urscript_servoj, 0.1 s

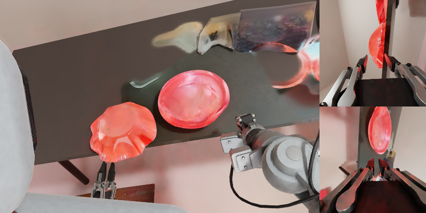R joints -68 36 9 128 -45 -18 -41, 453 -151 121, 73 31 -60, 56 23 80, 17. L joints 81 -72 -12 -59 72 1 -79, 353 247 10, 90 -9 42, 41 -4 -91, 50. Camera -6 -190 844, 55 29 -79, 16 -96 -24
servoj([-1.1874, 0.6312, 0.1604, 2.2337, -0.7805, -0.3154, -0.7081]) # right
rq_move(212) # right
servoj([1.4159, -1.2561, -0.2059, -1.0313, 1.2653, 0.0233, -1.3789]) # left
rq_move(129) # left

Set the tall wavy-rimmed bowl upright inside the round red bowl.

servoj([1.3975, -1.2547, -0.2108, -1.0596, 1.2599, 0.0295, -1.3420]) # left
rq_move(232) # left
